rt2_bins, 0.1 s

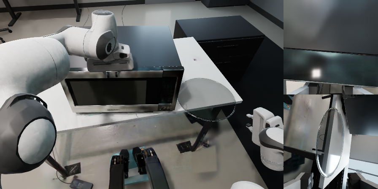R 422 -629 108, 89 16 -42, 40 16 90, 45. L 635 32 325, 0 1 -100, -5 -100 -1, 29. Camera 11 -8 854, 67 -10 -74, -15 -99 0

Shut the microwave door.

0 128 128 128 128 128 128 107 128 128 128 128 128 128 156
